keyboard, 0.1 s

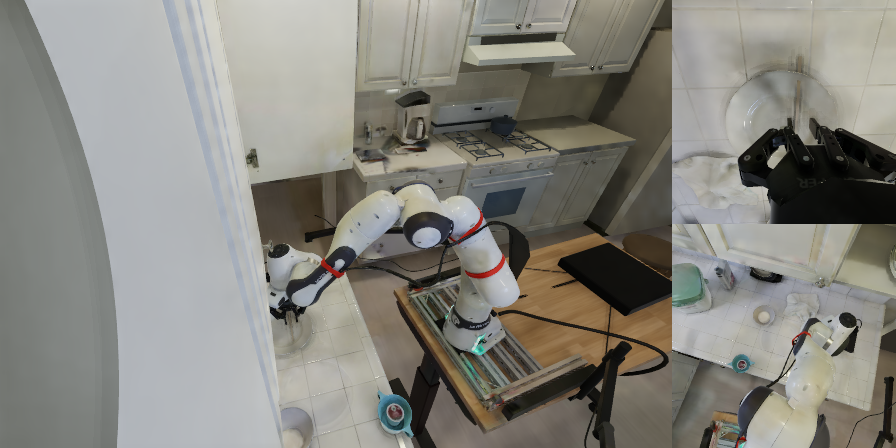R -167 1003 741, 3 100 -1, 97 -3 24, 36. Camera 1043, 0 60 80, 100 0 0

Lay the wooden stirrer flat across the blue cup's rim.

-
